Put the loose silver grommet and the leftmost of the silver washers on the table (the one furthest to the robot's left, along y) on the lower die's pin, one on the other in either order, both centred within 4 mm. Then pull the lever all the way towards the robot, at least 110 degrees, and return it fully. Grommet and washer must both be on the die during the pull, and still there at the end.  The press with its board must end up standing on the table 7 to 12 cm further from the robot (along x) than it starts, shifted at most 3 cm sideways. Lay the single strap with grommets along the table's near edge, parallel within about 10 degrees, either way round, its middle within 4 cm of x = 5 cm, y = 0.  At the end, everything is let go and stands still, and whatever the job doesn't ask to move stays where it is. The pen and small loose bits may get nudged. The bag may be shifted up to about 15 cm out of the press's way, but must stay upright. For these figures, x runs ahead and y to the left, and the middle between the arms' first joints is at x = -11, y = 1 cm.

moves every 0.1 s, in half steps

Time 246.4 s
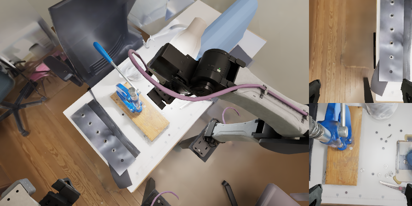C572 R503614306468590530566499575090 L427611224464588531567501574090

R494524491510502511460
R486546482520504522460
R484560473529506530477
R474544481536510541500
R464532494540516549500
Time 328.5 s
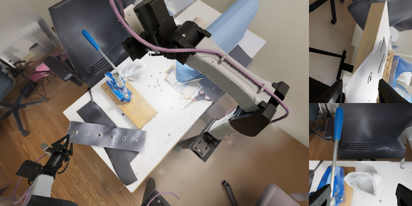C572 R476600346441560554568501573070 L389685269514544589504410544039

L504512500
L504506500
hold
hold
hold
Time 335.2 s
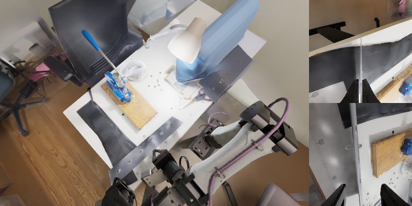C572 R499651249457578545454438564037 L457666224459579546449438560003

R508520505515492491500 L498488511509500501498
R509516508514494490500 L499490509
R511510509513496491500 L499492509
R511506512511496493500 L501494506
R511504512511496493500 L501496506
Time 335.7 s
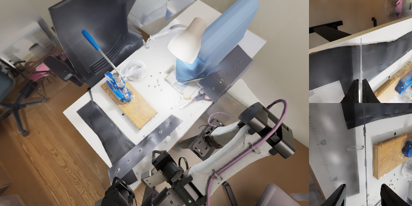C572 R499653248457578545452438562037 L456665225458577548449436558003

R511504512511498493500 L501496503
R511504512511498493500
R511504512511498493500
R510502514510498495500
R507500511508498498500
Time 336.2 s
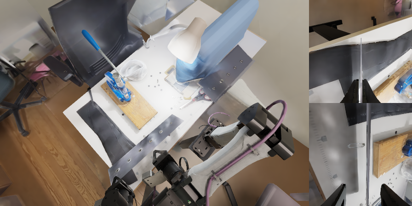C572 R500654249459578547450437559037 L456664226458577549449436558003

R504498509
R501496503
R497496501
hold
hold
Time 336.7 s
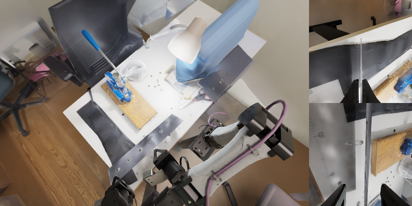C572 R501654250459577549449436557037 L456664226458577549449436558003

hold
R490514508497502501488
R481528516497502501488
R479532518497502501493
R476532516
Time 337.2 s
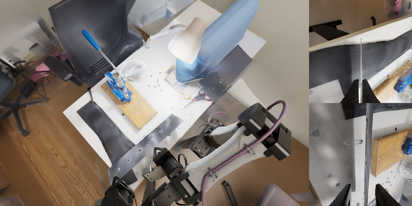C572 R500657253460577550449436557025 L456664226458577549449436558003

R474528507
R475528506
R479526503
R482522503
R483520501
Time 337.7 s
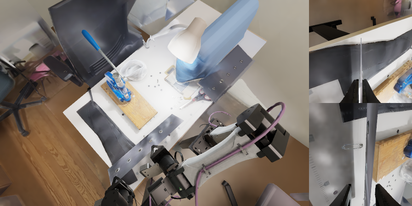C572 R497661255459577550449436557025 L456664226458577549449436558003

R483520504
R485520505
R486518503
R489514498
R490510496
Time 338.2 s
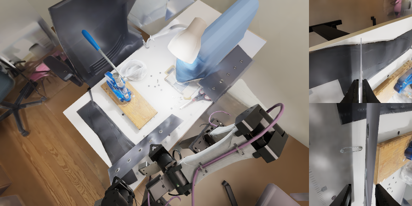C572 R495663256459576550449436557025 L456664226458577549449436558003

R495508497494500501475
R497508498496502500475
R497508498496502500491
R499508497
R501508498 L500498504
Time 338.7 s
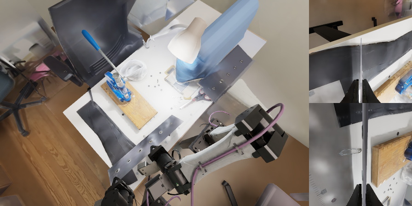C572 R495663256458576549451436558003 L456664225458577548450436559003

R502508497 L501498503
R502508497 L501498503
R502506497 L500498504
R501506498 L501498506
R503504499 L501496506
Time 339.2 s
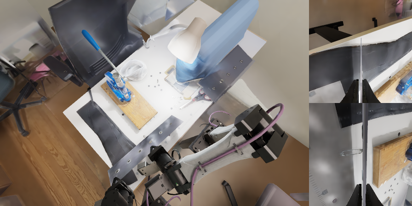C572 R495663256458577549450436559003 L456665225458578547449437559003

R503504499 L500496504
L499496506
L500496504
L500496504
L500496504503500499528
L500496504503500499528
L512476489500500500520
R497492501 L523460467
R499490502 L528438456494500501500
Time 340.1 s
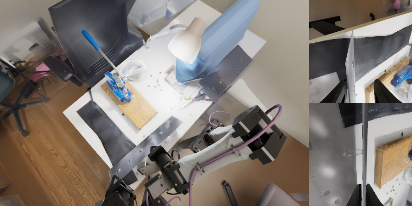C572 R495665256460578548450437559003 L459659226460575553450434556030

R501492503 L526432448490498501500
R502492501 L514460452486496500500
R506494501505498508498 L504480455476496497500
R512498500506494513498 L491486461473496495500
R516500501508492517498 L485466472474498496500
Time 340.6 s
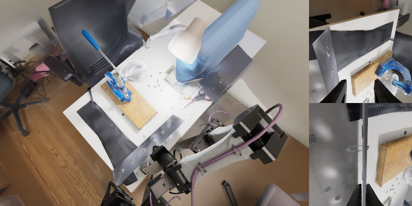C572 R498666256460577549446437556003 L459642223457571556450430550030

R514498504511492521498 L480454483476502497500
R511500505512492522498 L487456487476506497500
R511502505512494522498 L487460487477506495500
R512508503514494523498 L496488483477506495500
R513514501515494526498 L505514480478506493500
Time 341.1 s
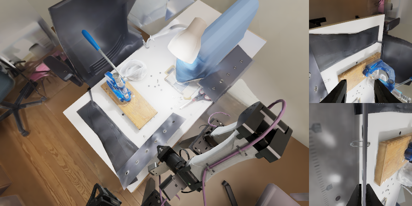C572 R502669256449569551449428547003 L453626225455570555450429550030

R510520499515498526498 L513536475476506492500
R504526498516500524498 L513538475476504492500
R498520499513504517498 L510536476478504493500
R497514501507504511498 L508534476480502495500
R502510501500504504514 L507528481483502497500
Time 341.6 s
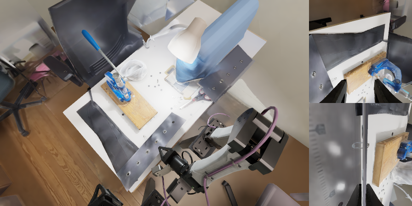C572 R503672255441559555456420540004 L455629224458574552450433555030

R504510500498502499510 L505522484488500497500
R508514498498502499518 L502518489492500497500
R509516494499502502509 L498512492494498499500
R514522490499502502506 L498510496
R515526488 L498506499
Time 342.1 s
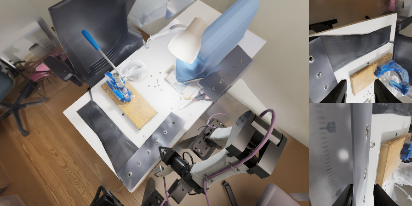C572 R505675254442560555454420539022 L455631222459577549450436558030

R517528487498504503500
R516528489497506505500
R514522490497506505500
R513518491497506505500
R513514491496506507500
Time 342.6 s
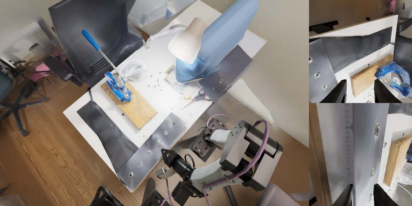C572 R508679252442561555454420539022 L455631222459577548449437558030

R512510489499506506500
R521502482499506506500
R526494474499506506500
R528470470497506505500
R528452478498508503500
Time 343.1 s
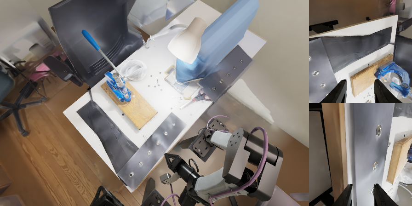C572 R512679246441560554454420539022 L455631222459577548449437558030

R520430498495508497500
R513412513489508491500
R507422519488506493500
R501422524490504486500
R501432529493502481500
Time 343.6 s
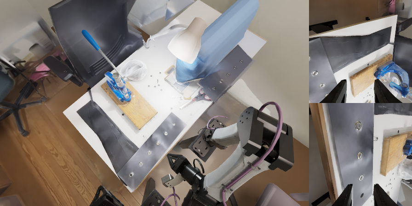C572 R514665247445567550453426548022 L455631222459577548449436558030

R496430528492502479500
R497448517493498484500
R499458513497496486500
R501466513497496486500
R498462511495500490500
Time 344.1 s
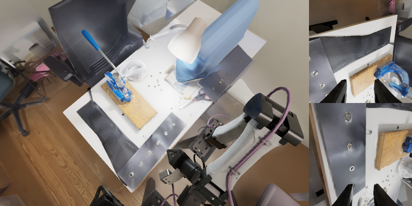C572 R513656251452574547446433551022 L455631222459577548449436558030

R494462506493500493500
R495468504492500495500
R497472505493500496500
R496472502493500496500
R494472501492500497500
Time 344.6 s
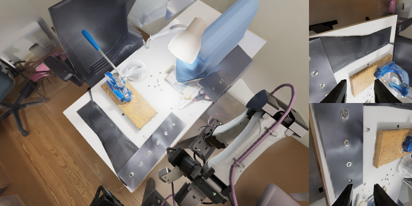C572 R513652252455578544442437552022 L455631222459577548449436558030

R493472500492502497500
R494476501493502500500
R494480499494502501500
R495486497495502504500
R495486497495502504500
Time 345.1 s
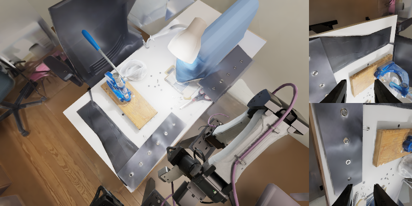C572 R513650253457579543440439552022 L455631222459577548449436558030

R493486496495502504500
R493486496494502506500
R493488496495502504500
R497494498
hold
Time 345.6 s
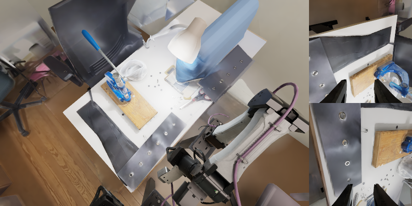C572 R512648253456580542441439554022 L455631222459577548449436558030

hold
hold
hold
hold
hold
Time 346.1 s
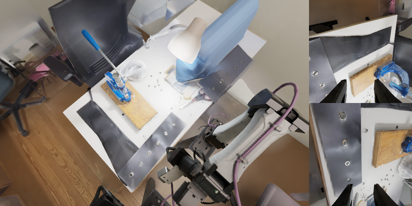C572 R512648253456580542441440554022 L455631222459577548449436558030

hold
hold
hold
hold
hold
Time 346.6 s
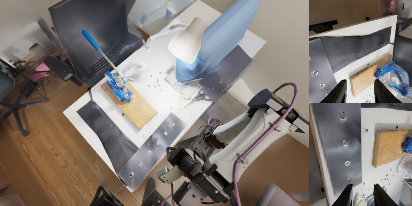C572 R512648253456580542441440554022 L455631222459577548449436558030

hold
hold
hold
hold
hold
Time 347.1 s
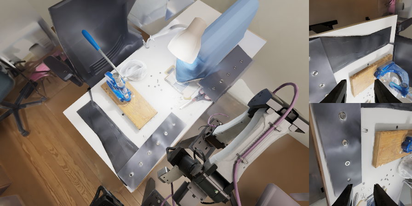C572 R512648253456580542441440554022 L455631222459577548449436558030

done
